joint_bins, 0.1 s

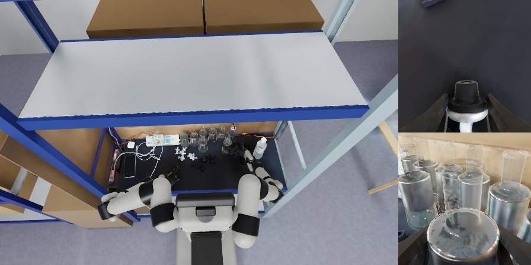R joints -13 37 -33 -64 41 -34 -43, 526 -164 105, 62 78 -9, 78 -62 -1, 56. L joints -5 72 -47 -112 23 5 -18, 331 174 21, 35 -59 -73, -86 -50 0, 33. Camera -182 6 1332, 55 1 -84, -2 -100 -3

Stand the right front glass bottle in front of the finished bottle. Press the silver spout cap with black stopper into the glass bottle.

129 127 130 131 128 127 125 42 128 128 128 128 128 128 128 0
